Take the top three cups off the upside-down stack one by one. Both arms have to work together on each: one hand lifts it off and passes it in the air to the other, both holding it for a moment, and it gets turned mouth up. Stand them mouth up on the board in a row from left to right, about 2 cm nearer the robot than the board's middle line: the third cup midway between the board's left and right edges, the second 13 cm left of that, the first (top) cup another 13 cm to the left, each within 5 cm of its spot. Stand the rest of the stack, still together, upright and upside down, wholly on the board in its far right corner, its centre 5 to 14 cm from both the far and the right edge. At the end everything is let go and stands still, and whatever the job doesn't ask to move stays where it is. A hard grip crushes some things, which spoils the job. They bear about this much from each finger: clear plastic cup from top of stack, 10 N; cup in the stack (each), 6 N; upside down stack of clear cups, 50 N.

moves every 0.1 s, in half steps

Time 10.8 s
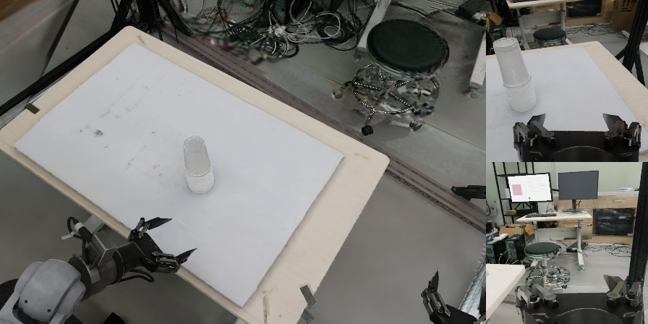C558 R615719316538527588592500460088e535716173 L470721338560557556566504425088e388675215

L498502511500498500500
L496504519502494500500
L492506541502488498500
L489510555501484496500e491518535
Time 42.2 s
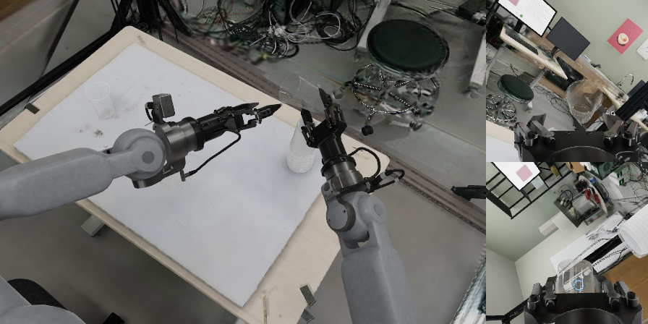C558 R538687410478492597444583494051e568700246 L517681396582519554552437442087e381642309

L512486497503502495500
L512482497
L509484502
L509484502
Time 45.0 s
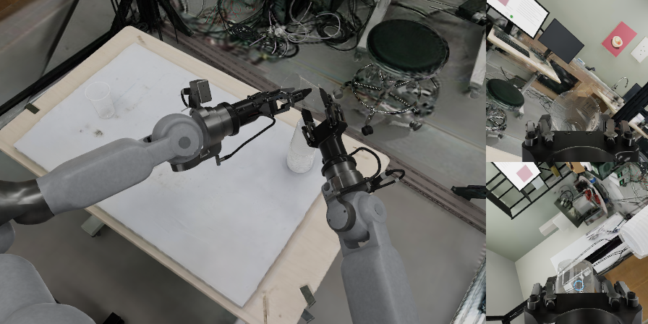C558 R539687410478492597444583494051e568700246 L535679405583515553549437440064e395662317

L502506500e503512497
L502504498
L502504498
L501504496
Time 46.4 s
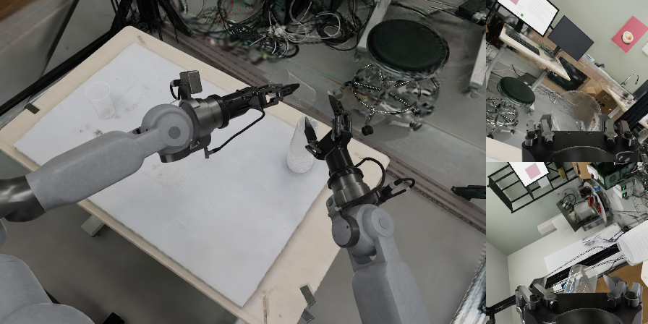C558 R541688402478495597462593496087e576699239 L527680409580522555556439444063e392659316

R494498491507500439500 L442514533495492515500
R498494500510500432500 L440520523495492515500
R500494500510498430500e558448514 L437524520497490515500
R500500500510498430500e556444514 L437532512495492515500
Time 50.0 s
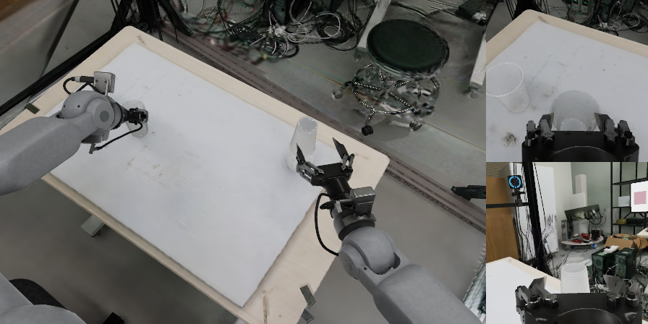C558 R544706394476518595597503524087e602670243 L429734430506579561599502487063e382644310

R502518500501500496500 L492520502
R500518498499500496500 L494516501
R500514500 L494514501
R498512500500498498500 L494514501
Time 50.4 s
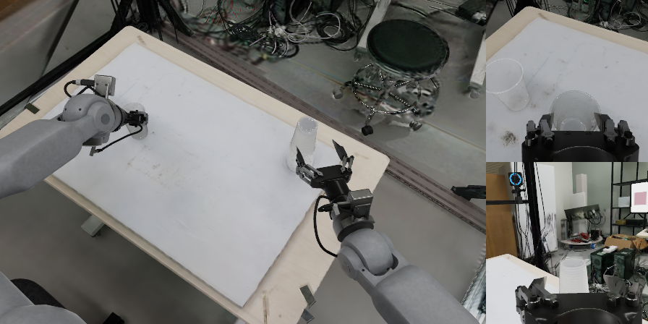C558 R544709394476519595597501524087e602671243 L428736431506579561599502487063e383646310

R500514498499498496500 L494514501
R500514498 L496516499
R500510500 L497516497
R500506500 L497514495
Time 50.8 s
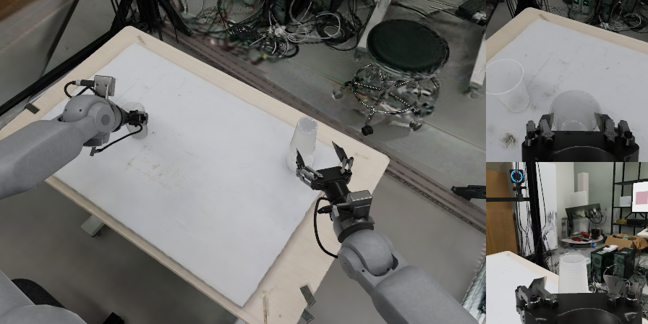C558 R544710394476519595597499525087e602671244 L428737431506579562599502488063e383646310

R498504500 L497512495
L497508495
L497508495
L497508495
L497508497
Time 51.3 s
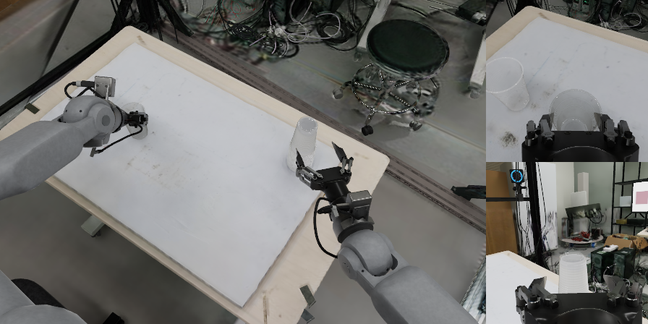C558 R544711394476519595597499525087e601671244 L428738431506579561599502488063e383647310

L497506497
L497504497
L500496502
L501494504
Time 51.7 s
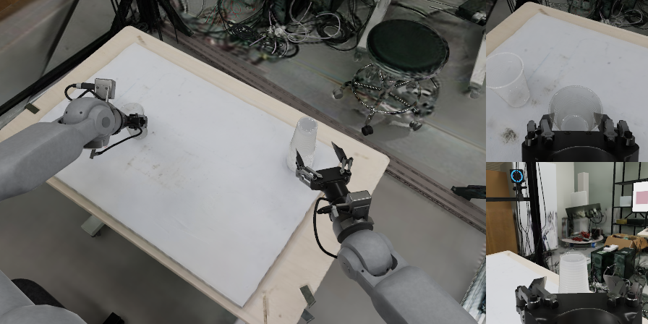C558 R544711394476519595597499525087e601671244 L427739430506580560599502488061e383647310

L501494504
L501494504
L501496504
L502496502
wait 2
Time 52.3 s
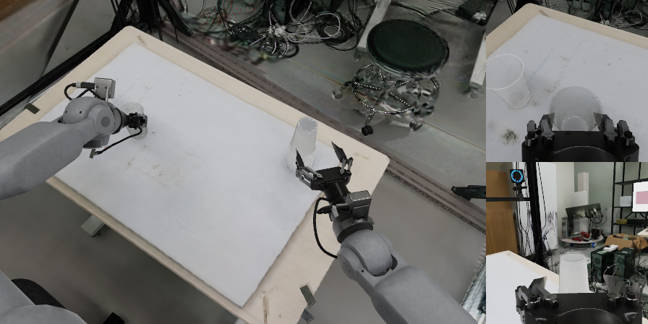C558 R544711394476519595597499525087e601671244 L427739430506579561599502488061e383647310

hold
hold
R497502507 L500500500500498500527
R495502515502500498500 L500500500500498500527
R492504530 L502490491500500500518
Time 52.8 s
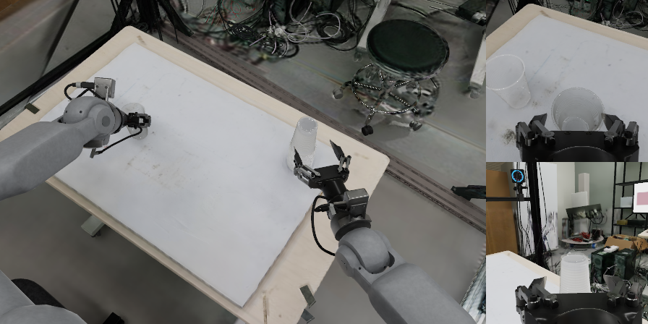C558 R543711395476519595597499525087e600672245 L427739431505579561599502488084e383647310

R493508544 L501480484
R494506548 L494462471
R500504549 L493452459
R504502536 L495462466
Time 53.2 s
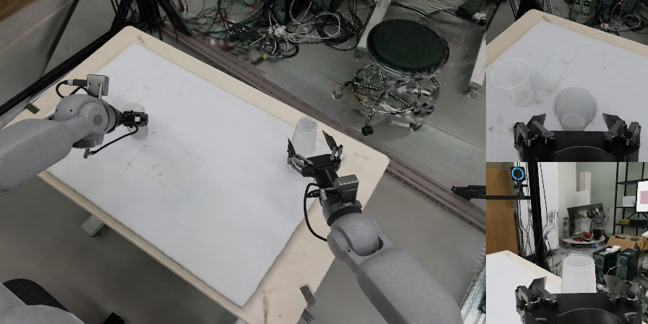C558 R540714405475519595597498526087e593673253 L427730425506579561599502489087e380635307

R504500530 L508472463500504498500
R503500532 L519472457501504494500
R500496527500502500460e481508514 L537480463502506491500
R506496517502502500460e487508505 L557498469503510487500
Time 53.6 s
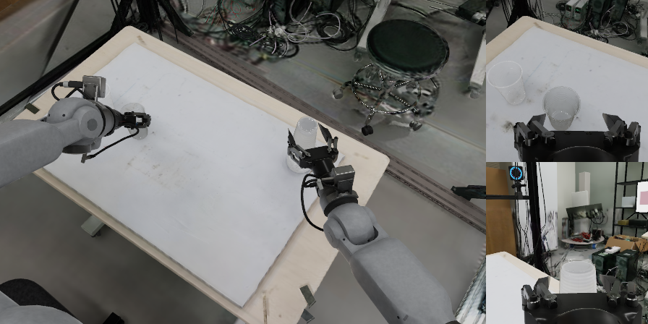C558 R539713410476519595597498525066e589674256 L434723419513576563599496485087e378625304

R503502505500500502470 L565510472502510483500
R502502502500500500489 L562510474502510483500
L564506476504510481500
L564504474504508481500
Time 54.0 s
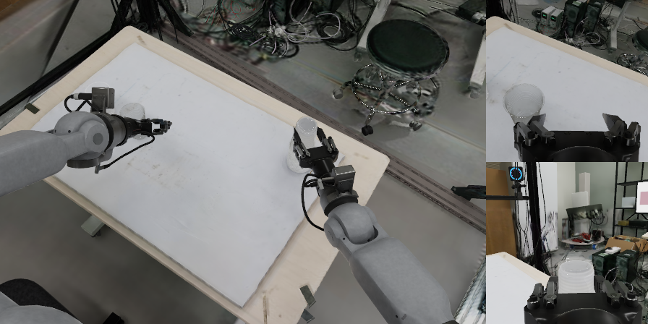C558 R539714410476519595597498525048e589674256 L448723415529571565596482477087e378625304

L562494474502508483500
L562484476503510485500
L544484484504506489500
R502492500 L542478485503506487500
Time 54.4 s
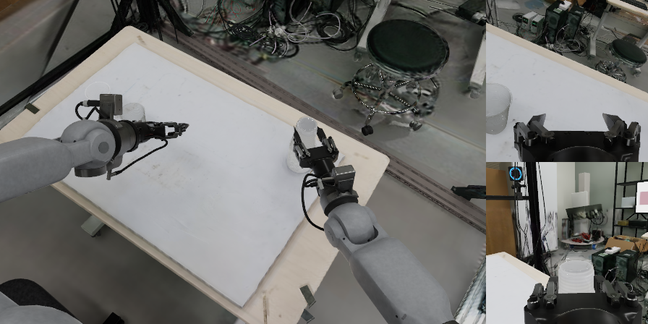C558 R539714410476519595597498525048e589674256 L458720412538566565592474472087e378624304

R500484500 L552470483503508485500
R500480500 L550468485503506487500
R502450502 L562460483504508483500
R502422500 L575448480508510478500
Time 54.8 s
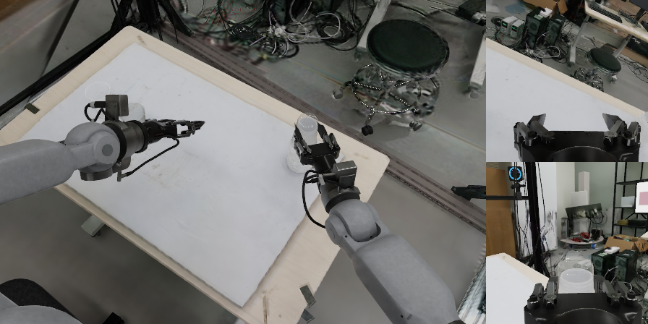C558 R540708410476520595597498524048e591672256 L472711408551557564586463465087e378624304

R498392502 L581444476508512478500
R494388499e523472493 L581448476506512478500
R496408499e517482494 L581446478507510476500
R498430498 L583446476507512476500
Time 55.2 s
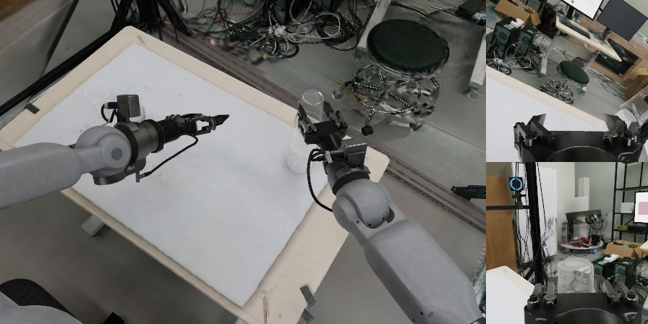C558 R539689410476519595597498525048e595667255 L489699404565544562575451455087e378626304

R500466498496504529500 L575454478506510480500
R500484500494508557500 L564458484504508483500
R499504496492508557500 L554464484503508485500
R498504498493508561500 L552462487505508485500
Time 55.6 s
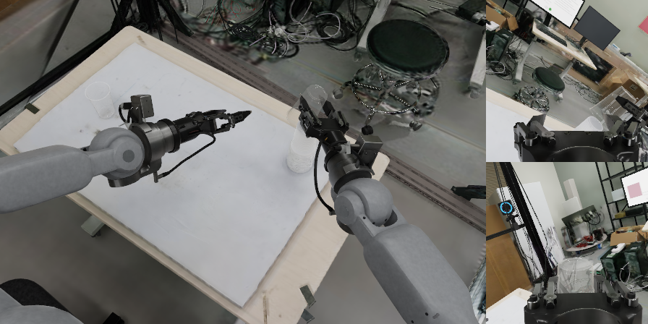C558 R540686410475514596592534519048e593673253 L501691400574533559566444449087e379631306

R500498500493510571500 L558460485505508485500
R500506500492508565500 L554464486505508485500
R502504500492506557500 L546468488503506487500
R504500499493506551500 L537476490502504489500
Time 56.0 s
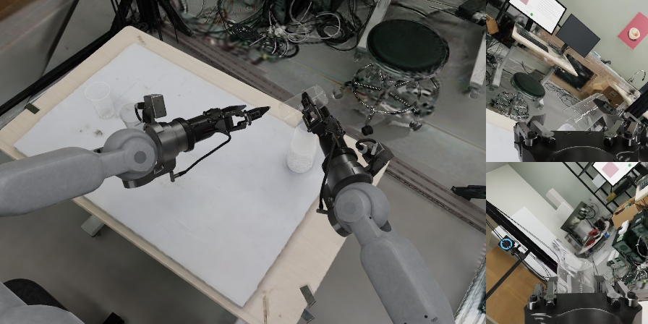C558 R540687410475508596568572511048e587683250 L512684397579523556557440444087e380638308

R502500500495504542500 L531478493502504491500
R500500500497502533500 L525484495503504493500e504532501
R500502500498502527500 L520488496503502493500e504530499
R500502500498502521500 L510498498
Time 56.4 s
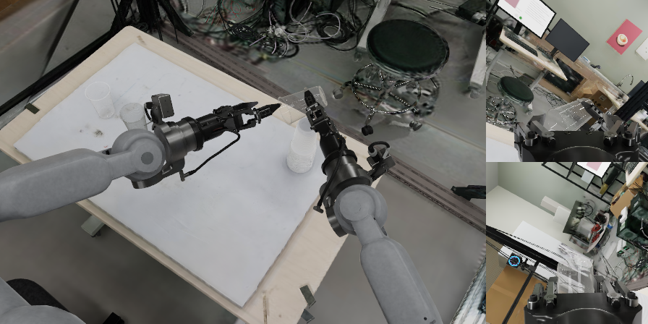C558 R540687410475505597550586508048e583688249 L517680396582518554552438441087e381643309

R500502500496502528500e495506497 L508500498500500498500
R502500500495502536500e495508497 L510496498
R502500500495502536500 L510494498500502498500
R502504500495502536500 L510494498501502496500
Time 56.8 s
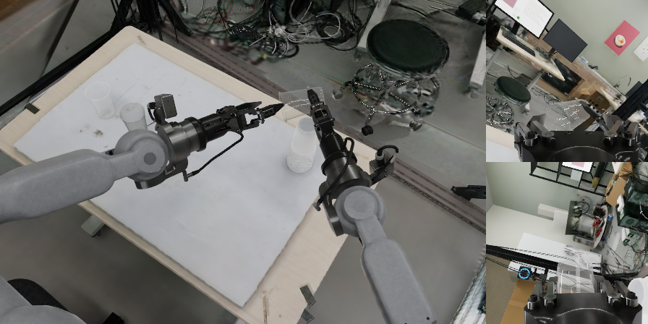C558 R540687410476502597527596505048e581690248 L519679395583516554551437441087e382645309

R500502498495502536500 L510494500
R500502498496502529500e497506497 L506498501
R500500500494500557500e482518494
R502498500490500588500
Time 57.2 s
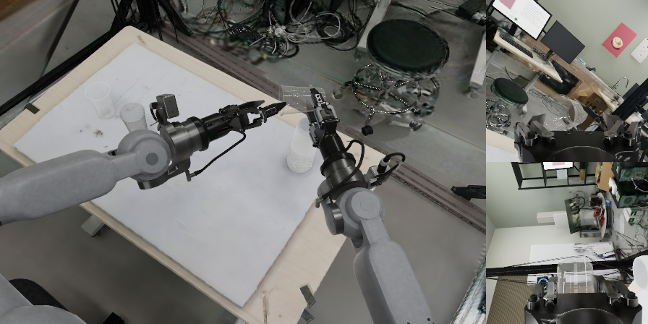C558 R539687410476497597489599500048e577694247 L520678395583515554550437440087e382646309

R504506499487500593500
R502506500488498586500
R508502500494500548500e474516495
R506504499501500512500e500502498
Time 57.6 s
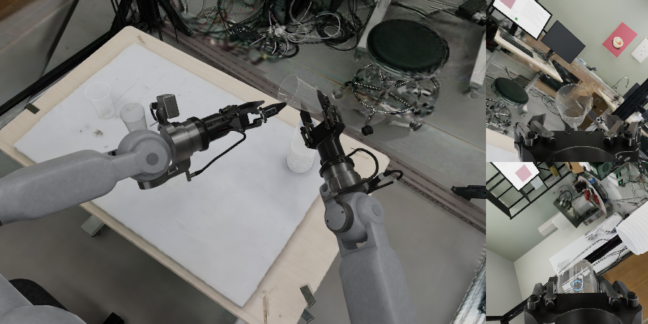C558 R538688410478492597444583494047e567701245 L520678395583515554550437441087e382646309

R504502499
hold
hold
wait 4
L507502505
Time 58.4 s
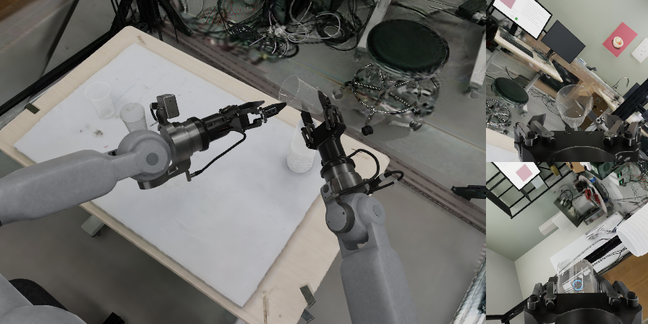C558 R538688410478492597444583494048e568700245 L520678395583515554550437440087e383647309

L514502507
L525504519500500498500
L536506527
L542508532
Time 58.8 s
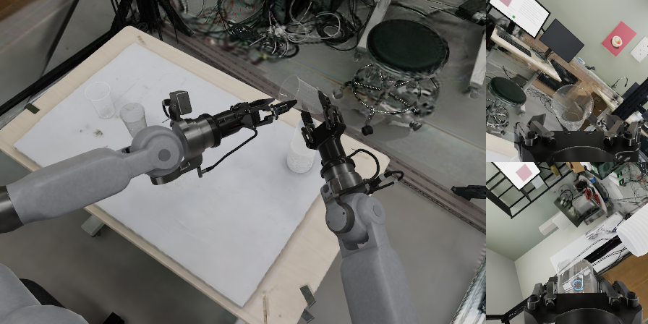C558 R538688410478491597444583494047e568700245 L527679398583515553549437440087e387656312

L542508532
L535508529
L528508525
L516506517500500500469
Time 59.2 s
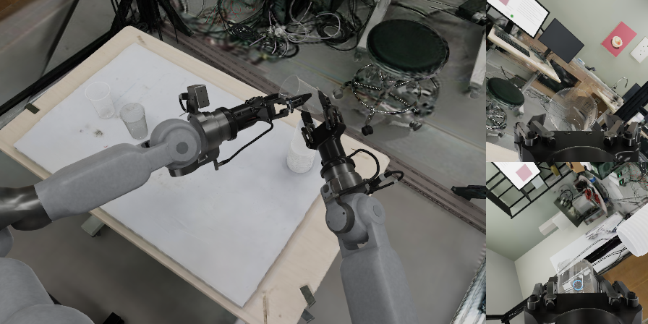C558 R538688410478492597444583494047e568700245 L534680403583515553549437440083e394664316

L509506512500500500469
L502504508500500500479
L500504502500500500495
hold
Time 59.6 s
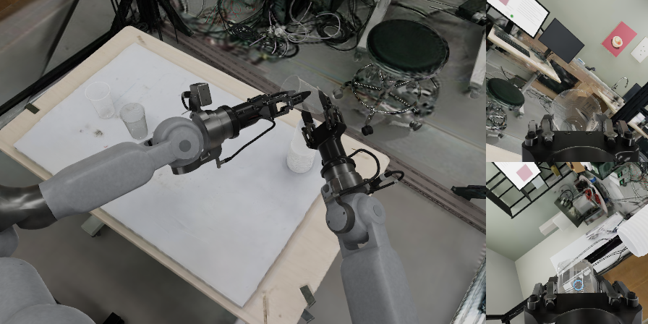C558 R538688410478491597444583495047e568700245 L535680404583515553549437440059e395665316

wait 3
L496500501
L494498499
R500500498498500500540 L490494500
R503502495498500500540e511498496 L490492500
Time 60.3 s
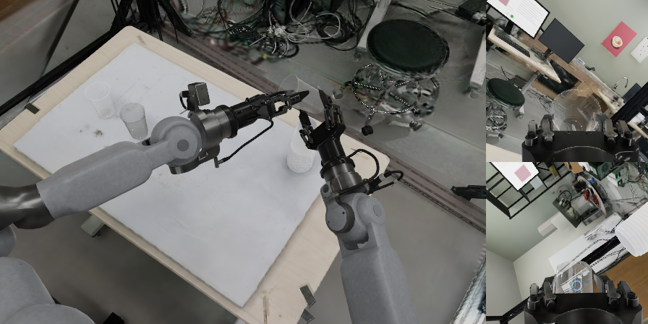C558 R538688409477492597444583494068e568700245 L534680404583514553549437440059e394664316

R505498487502500500529 L487496507498500502500e495500495
R506500482502502498510 L484500512499498504500e497502497
R505496468 L467504530498494509500
R506496454 L457510538497494513500
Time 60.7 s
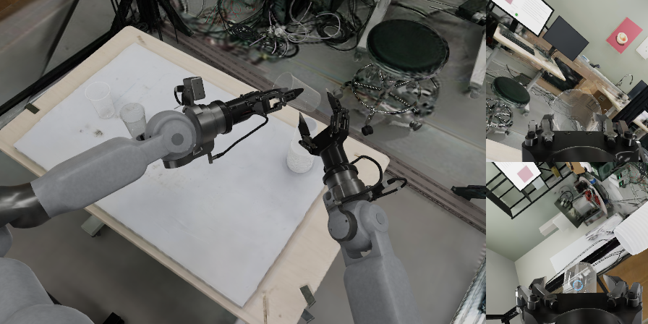C558 R540688405478492597445583495087e571702241 L530680407582519554553438441059e393663315

R510482451 L446512536498492517500
R508468453 L444520524496492517500
R505452458 L443530510496494519500
R505452464 L443538502496494521500
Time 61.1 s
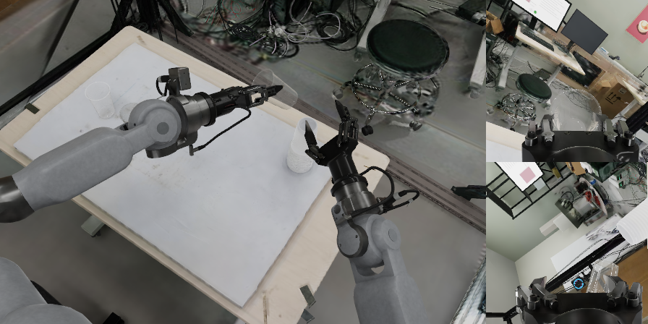C558 R542682396478492597445583494087e575704234 L518685412576531557563445446059e389656314

R503462475e495510485 L442542496494492522500
R502474483e490510490 L443546494492492522500
R500488490 L443546494494494522500
R499494496 L441544494494494522500
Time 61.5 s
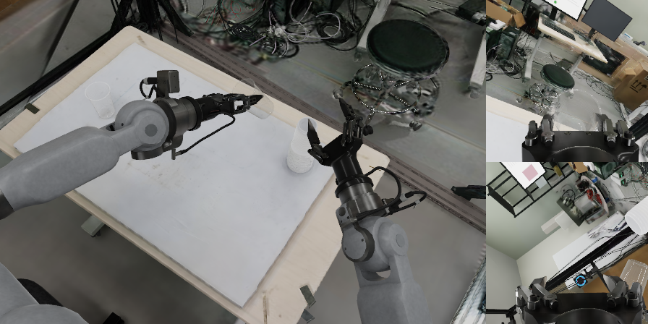C558 R542677393478491597445583495087e574705232 L506693411567544560574453452059e385649312

L441546494494492522500e485478487
L443544494494492522500e487482488
L443544494494492522500
L442540498494492522500
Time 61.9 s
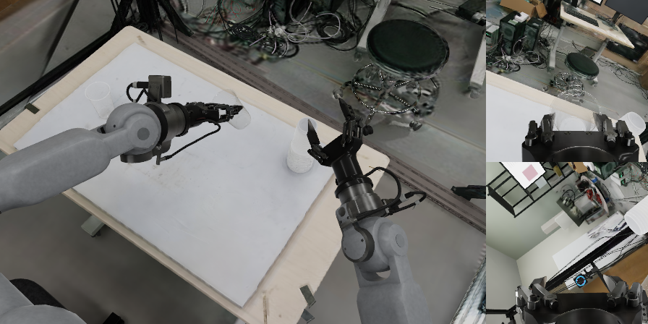C558 R542678393478492597445583495087e574705232 L494702411555556562583464458059e382644310

L442542496494494522500
L441544494494494520500
L440546495494492522500
L441546494494492522500
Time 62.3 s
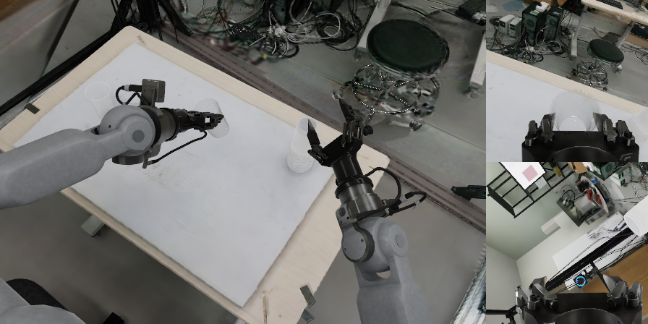C558 R542678393478492597445583495087e574705232 L482710411543566562590476464059e381641309

L443544494494494522500
L441544494494494522500
L440542497494492522500
L436544497494492522500
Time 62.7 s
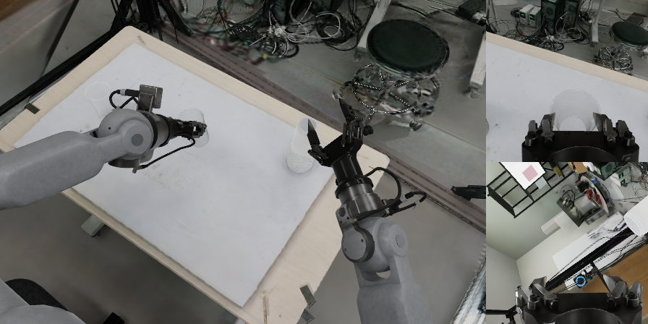C558 R542678393478492597445583495087e574705232 L471719410529573561594489469059e381640308

L438544499494492522500
L438546497494492522500
L447548501495494515500
L450552507497494513500
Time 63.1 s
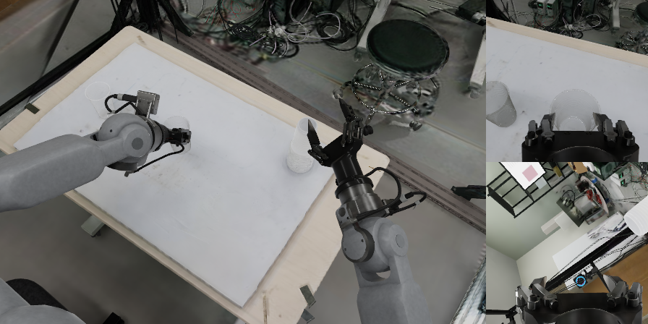C558 R542678393478492597445583495087e574705232 L460727410517578561596500473059e381642309

L459556509497496507500
L470554511
L477544507
L486534503
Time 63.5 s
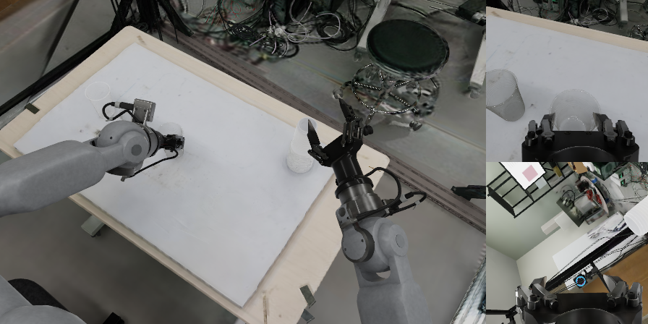C558 R542678393478492597445583495087e574705232 L455736412515579560597502474059e382645309

L494522499
L494514499
L495512497
L495512495
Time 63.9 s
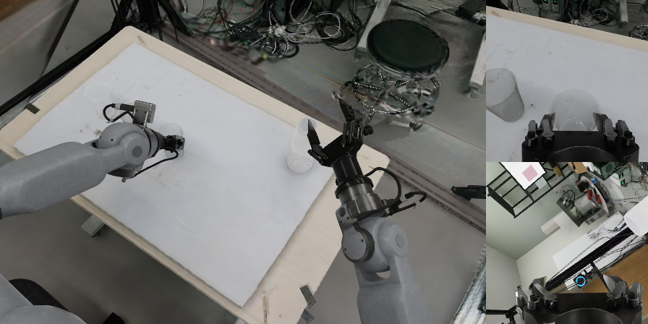C558 R542678393478492597445583495087e574705232 L455737413515578561597501474059e382646309

L495510495497500503529
L495510495497500503529
L496504501500498500520
L496500501500498500505
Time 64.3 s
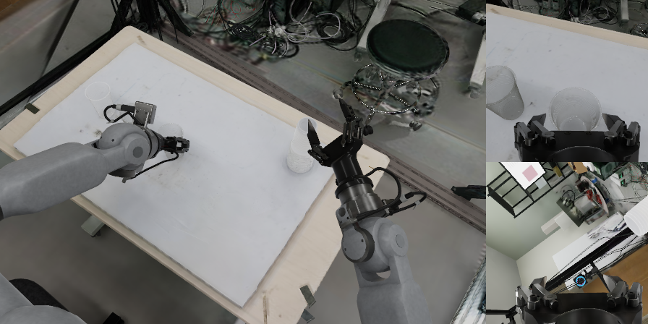C558 R542678393478492597445583495087e574705232 L455738413515579560597502474087e382647309

L495504497
hold
hold
L496492493
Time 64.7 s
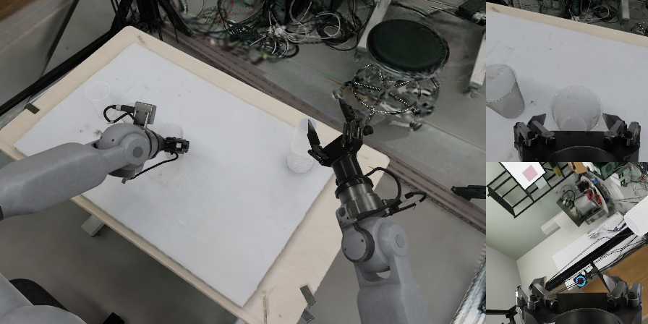C558 R542678393478492597445583495087e574705232 L454738412514579559597502475087e382645309

L495482487
L496460472
L495446460
L498460474
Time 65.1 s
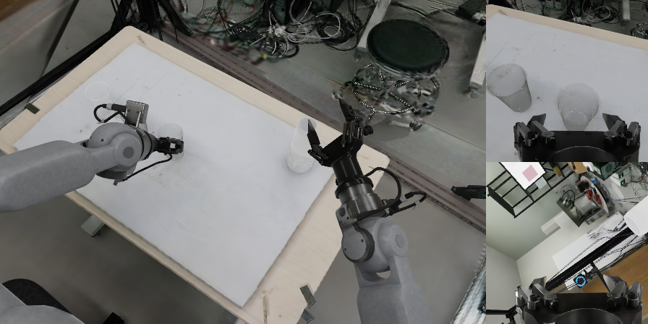C558 R542678393478492597445583495087e574705232 L452731407514579560597502475087e379635307

L500464471504502499500
L498454462508502498500
L497454460506502499500
L500466461506502499500
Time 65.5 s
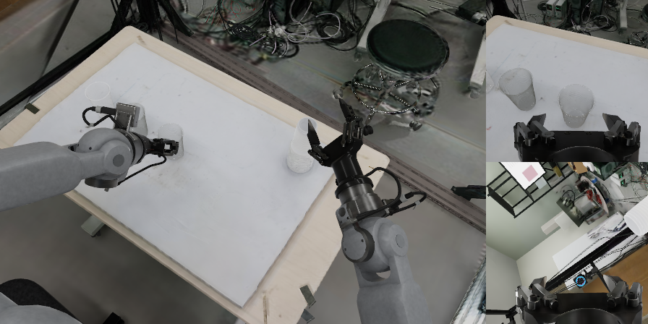C558 R542678393478492597445583495087e574705232 L451722401514576564597502476087e378621303

L499468467510502498500
L500476469508502498500
L498482474504502499500
L502484479503502497500e509460492
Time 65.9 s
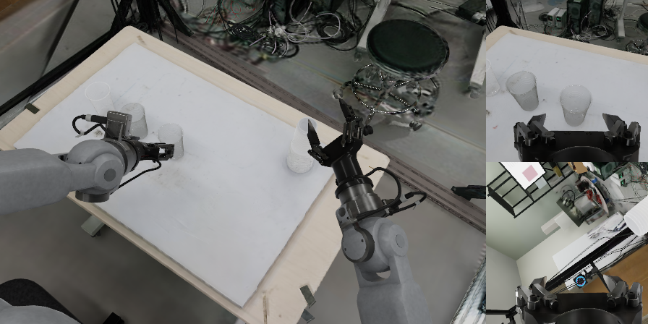C558 R542678393478492597445583495087e574705232 L450717397515572568597502475087e379611300

L503486487e507470494
L503492487502502500500
L504490489504500499500
L503492487504500499500
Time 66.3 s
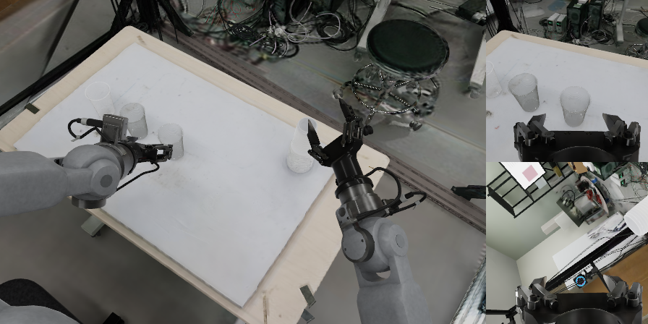C558 R542678393478492597445583495087e574705232 L449714395516570569597503475087e380606299

L504490489504502499500
L502488491503502497500
L503490493
L503496495
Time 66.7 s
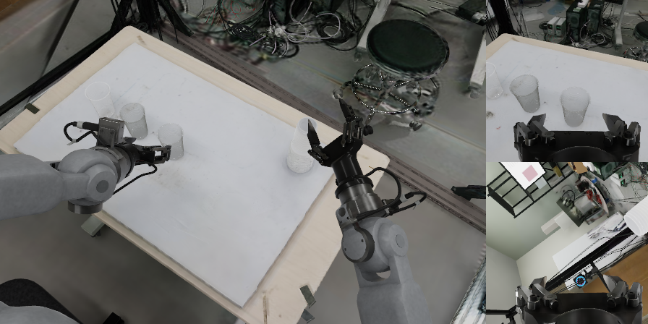C558 R542678393478492597445583495087e574705232 L449713393517569571597502475087e380603298

L505498497
L506498499
L506498499
L506498499
L504500499
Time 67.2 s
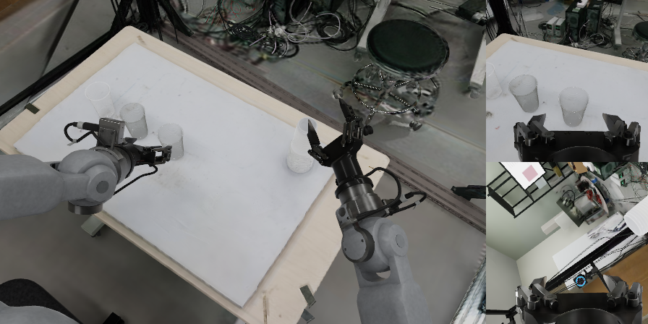C558 R542678393478492597445583495087e574705232 L449713393517569571597502475087e380603298

hold
hold
hold
hold
